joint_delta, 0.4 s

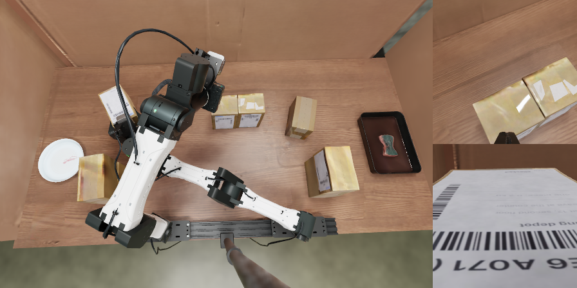R joints 66 170 153 16 38 1, 406 377 178, 90 44 4, 44 -90 -2, 83. L joints -29 93 111 -59 -2 -1, 384 48 378, 68 -36 -64, -46 -89 0, 0. Camera 34 43 908, 32 0 -95, -3 -100 -1

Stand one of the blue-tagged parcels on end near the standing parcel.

R500501505497495504485
